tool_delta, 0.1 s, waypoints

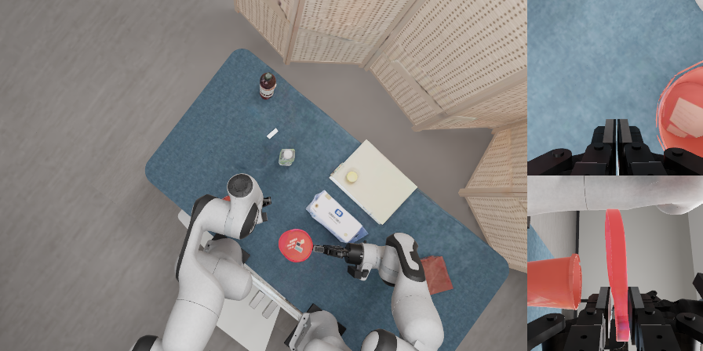R 202 1238 -214, -99 -3 14, 3 -100 0, 12. L -25 1224 -59, 11 97 -22, -98 7 -16, 2. Camera 1433, 0 100 4, 100 0 0

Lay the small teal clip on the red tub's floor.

R500500500500500500488 L504518499500501501498
